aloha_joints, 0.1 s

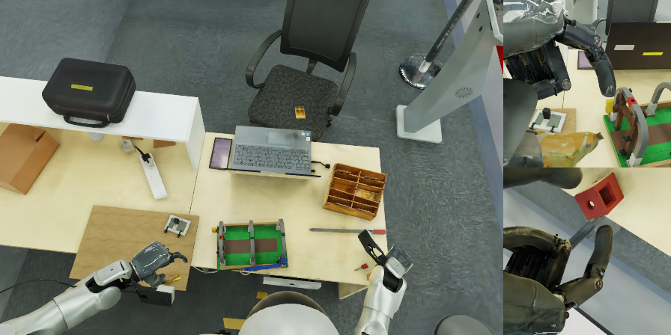R joints -20 -2 -23 -86 76 34 30, 372 -455 34, 0 0 -100, 70 -72 0, 36, tips 26 106 127, 18 148 136, 2 107 74, -19 110 78, -39 109 74. L joints -22 84 -46 -129 1 10 -10, 255 253 284, -6 -55 -83, -90 38 -19, 36, tips 55 -109 117, 59 -152 129, 28 -105 68, 7 -114 72, -12 -119 68. Camera 74 43 1320, 46 1 -89, 5 -100 1
[-0.386, 1.472, -0.800, -2.254, 0.012, 0.166, -0.181, 0.37, 0.055, -0.109, 0.117, 0.059, -0.152, 0.129, 0.028, -0.105, 0.068, 0.007, -0.114, 0.072, -0.012, -0.119, 0.068, -0.344, -0.033, -0.408, -1.497, 1.334, 0.599, 0.532, 0.39, 0.026, 0.106, 0.127, 0.018, 0.148, 0.136, 0.002, 0.107, 0.074, -0.019, 0.110, 0.078, -0.039, 0.109, 0.074]

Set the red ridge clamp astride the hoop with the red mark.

[-0.386, 1.472, -0.800, -2.254, 0.012, 0.166, -0.181, 0.42, 0.055, -0.109, 0.117, 0.059, -0.151, 0.129, 0.028, -0.105, 0.068, 0.007, -0.114, 0.072, -0.012, -0.119, 0.068, -0.343, -0.034, -0.405, -1.467, 1.336, 0.571, 0.523, 0.37, 0.026, 0.107, 0.127, 0.018, 0.148, 0.136, 0.002, 0.107, 0.074, -0.019, 0.110, 0.078, -0.039, 0.109, 0.074]
